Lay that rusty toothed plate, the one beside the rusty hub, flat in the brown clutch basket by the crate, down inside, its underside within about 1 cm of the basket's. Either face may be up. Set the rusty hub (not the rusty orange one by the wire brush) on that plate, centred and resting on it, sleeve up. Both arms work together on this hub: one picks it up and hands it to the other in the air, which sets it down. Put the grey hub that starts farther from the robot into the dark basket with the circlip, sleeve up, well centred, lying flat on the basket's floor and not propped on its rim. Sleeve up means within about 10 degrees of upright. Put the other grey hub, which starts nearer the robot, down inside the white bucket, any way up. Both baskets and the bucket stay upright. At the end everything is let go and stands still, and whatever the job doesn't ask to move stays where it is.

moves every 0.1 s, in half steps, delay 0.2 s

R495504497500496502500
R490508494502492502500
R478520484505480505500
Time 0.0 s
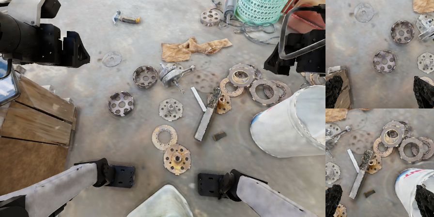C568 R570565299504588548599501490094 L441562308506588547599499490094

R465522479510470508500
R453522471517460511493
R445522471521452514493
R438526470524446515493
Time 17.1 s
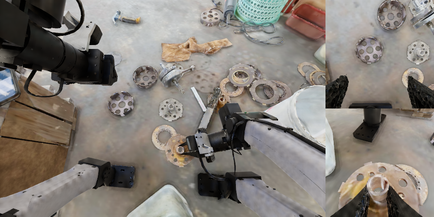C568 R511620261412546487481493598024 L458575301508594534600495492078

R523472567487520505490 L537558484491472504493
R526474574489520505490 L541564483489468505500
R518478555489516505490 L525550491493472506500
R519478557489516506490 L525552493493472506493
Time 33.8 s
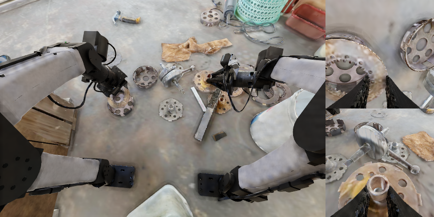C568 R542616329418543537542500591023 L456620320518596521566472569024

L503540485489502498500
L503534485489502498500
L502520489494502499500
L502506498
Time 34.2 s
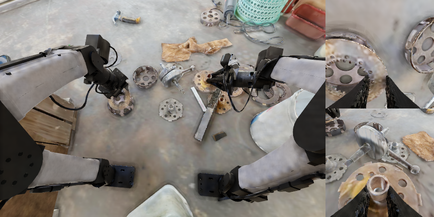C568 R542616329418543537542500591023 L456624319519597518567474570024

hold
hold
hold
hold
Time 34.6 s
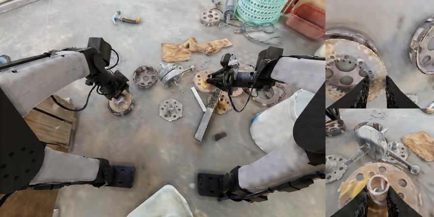C568 R542616329418543537542500591023 L457625318519597516567475570024

L497504495
L494508491
L494510491
L495506495
L496502501
L496500501
L498502500
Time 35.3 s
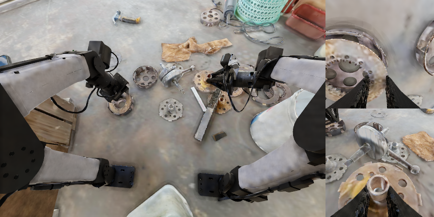C568 R542616329418543537542500591023 L456628317519597515567476570024

L498502500
L500502500
L500502500
L500504500
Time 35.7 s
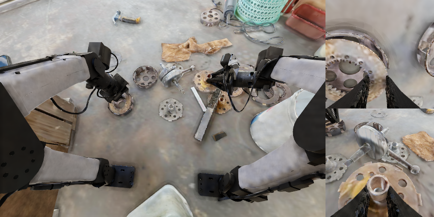C568 R542616329418543537542500591023 L456628317519597516567475570024

L500504500
L500506500
L500508500
L498510500
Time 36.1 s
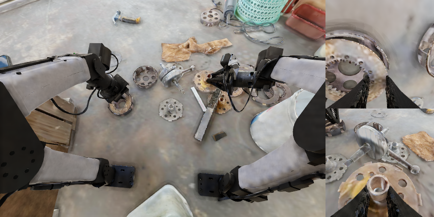C568 R542616329418543537542500591023 L456629317519597516567475570024

L498512500
L498510500
L500506500
hold
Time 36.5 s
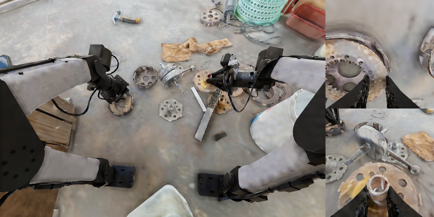C568 R542616329418543537542500591023 L456630317519597516567475570024

hold
hold
L500502500498500500514
L500502500498500500508
hold
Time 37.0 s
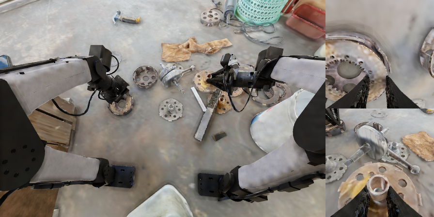C568 R542616329418543537542500591023 L456631317519597516567475570026

hold
hold
hold
hold
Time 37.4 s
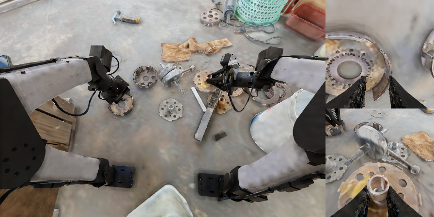C568 R542616329418543537542500591023 L456631317519597516567475570032

R490496494 L500486500
R482490485502502500490 L500476500
R463478469502504500490 L502454500498498500500
R445462455502506500490 L507434496496498499500
R448452466508504498490 L506438490494498499500
R443450474510504498490 L511438477487494499500
R443460474507508496490 L519436465479492498500
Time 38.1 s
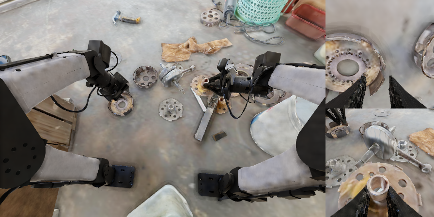C568 R537615323418544537543505590023 L455627319519597516567475570032

R435468463505508497490 L524428462477490497500
R426472469507510496490 L531430456472486496507
R424478480510512498490 L533440446465484497507
R428486489510514498490 L532450440460484496500
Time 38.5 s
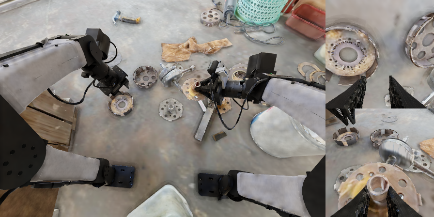C568 R527610315419544537544505590023 L458618318519597511566479572033

R430496499512516497490 L530458442461484498500
R430498509516518497490 L526468441461484498500
R427500514518518498490 L525468443461484498500
R454488522520518500490 L518474453469486499500
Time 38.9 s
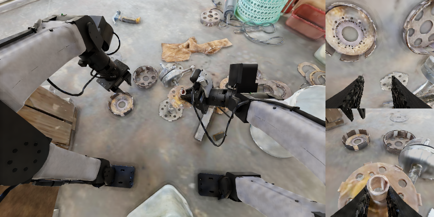C568 R513612308419546536544508589023 L462611315521598501562486577038

R453482527525520501490 L513480458473488500500
R445480528527520500490 L511484459478490501500
R427486520525518501490 L513482464480492500500
R445482522523518503490 L512484469482494500500
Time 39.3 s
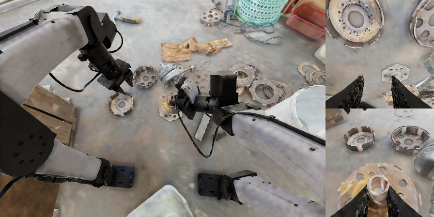C568 R503617305421549537547509588023 L464608312522597492558493581038

R449484530523522503490 L509486474484494501500
R441482531524524505490 L507490474486496501500
R428482528524522505490 L505492476488496501500
R443474529524520507490 L505492476488496501500
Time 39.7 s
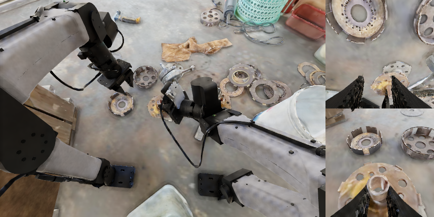C568 R493620302423551538548507588023 L465607311522597489557496582038

R455464538526522509490 L506492478490496500500
R459454546529524510490 L504492481490498502500
R454450543529520512490 L503494487494498501500
R454444543528518514490 L500496492
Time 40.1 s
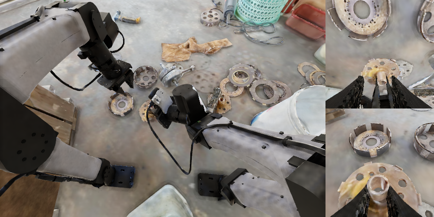C568 R484624299425554539550507587023 L466606309522597487556498583038

R458436550530518516490 L499500496
R460430552531518518490
R462430549531516518490
R463432547528516516490
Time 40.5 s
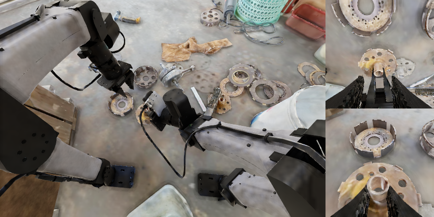C568 R480626298427556540551506586023 L466606308522596485556501583038

R463434545528516516490
R463434545528514516490
R469436544528514516490
R475434544528514516490
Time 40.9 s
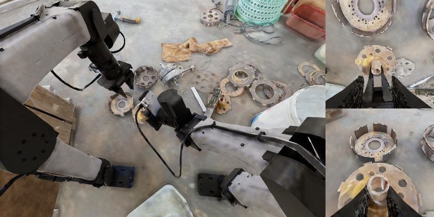C568 R477626298428555541553505585023 L466606308522596485556501583038

R477434546529514518490
R477432546529512518490
R477432544529512518490
R477432544529512518490
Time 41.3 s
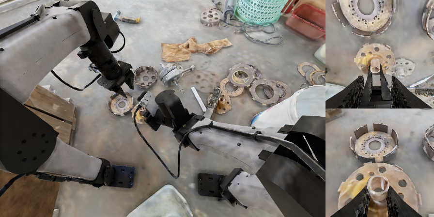C568 R476626299428556542553505585023 L466606308522596485556501583038

R478434542527510519490
R483444534524508515490
R489454525519506512490
R491466516515504511490
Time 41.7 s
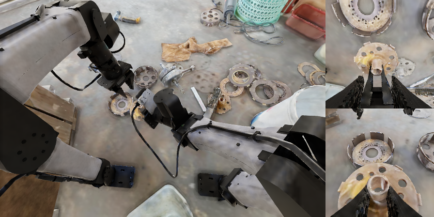C568 R475623301428552547556502583023 L466606308522596485556501583038

R492474510510502508490
R493480508508500507490
R497488503
R498494500
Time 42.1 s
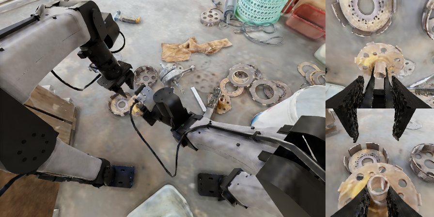C568 R474619304428546552558499582023 L466606308522596485556501583038

hold
hold
hold
hold
